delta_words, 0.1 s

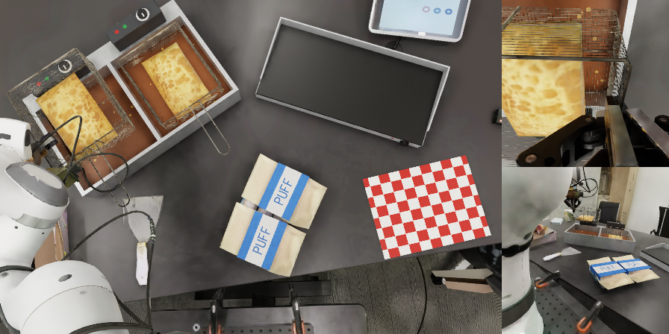R -527 834 161, -21 91 36, -82 3 -57, 5. Camera 1072, -5 99 13, 100 5 0

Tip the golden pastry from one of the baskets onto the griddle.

R right 27 up 10 away 5 tipnear 1 cw 2 tipleft 3 close 4
